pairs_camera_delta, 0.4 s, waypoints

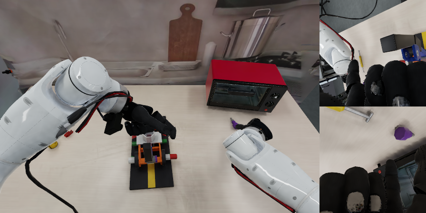R 370 91 753, -24 -15 96, -97 3 -23, 35, tips -11 -131 195, -3 -180 191, -4 -127 90, 6 -125 86, 10 -127 69. L 12 85 447, 66 66 -36, 26 25 93, 60, tips -47 121 192, -38 192 188, -11 134 94, -1 132 79, 10 126 67. Camera 699, -2 -68 -73

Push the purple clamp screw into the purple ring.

R: position x=+5 y=+9 z=+61 rotation rx=-2.2 ry=+10.8 rz=-3.2 grip=+3 thumb thumb_x=+0 thumb_y=+0 thumb_z=+0 index index_x=+0 index_y=+0 index_z=+0 middle middle_x=+0 middle_y=+0 middle_z=+0 little little_x=+0 little_y=+0 little_z=+0 | L: position x=+0 y=+0 z=+0 rotation rx=+0.1 ry=-0.1 rz=+0.0 grip=+2 thumb thumb_x=+1 thumb_y=+0 thumb_z=+0 index index_x=+0 index_y=+0 index_z=+0 middle middle_x=+0 middle_y=+0 middle_z=+0
